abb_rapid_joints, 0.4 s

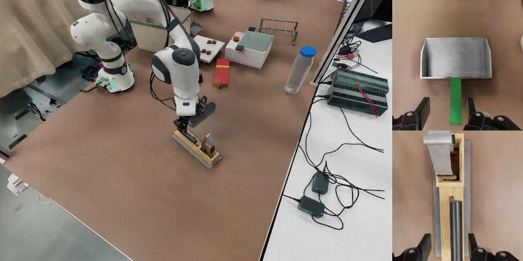R joints -14 18 -3 -120 1 137 -1, 557 -696 130, -1 0 -100, -28 -96 1, 50. L joints -66 -18 -38 -170 13 152 -111, -8 212 99, 29 -2 -96, -6 -100 0, 50. Camera 862 -1147 851, -31 50 -81, 88 48 -3
T_ROB_R: MoveAbsJ [-14.1,17.6,-3.4,-119.6,1.3,137.3,-1.0], vmax, fine, tool0;
T_ROB_R: g_MoveTo 49.7;
T_ROB_L: MoveAbsJ [-66.2,-17.8,-38.0,-169.8,13.2,152.4,-110.8], vmax, fine, tool0;
T_ROB_L: g_MoveTo 50.4;

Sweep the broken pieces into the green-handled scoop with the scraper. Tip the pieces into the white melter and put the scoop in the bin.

T_ROB_R: MoveAbsJ [-14.1,17.2,-3.3,-120.0,1.4,137.4,-1.2], vmax, fine, tool0;
T_ROB_R: g_MoveTo 50.3;
T_ROB_L: MoveAbsJ [-65.6,-17.0,-38.6,-168.7,13.4,152.2,-111.5], vmax, fine, tool0;
T_ROB_L: g_MoveTo 49.9;
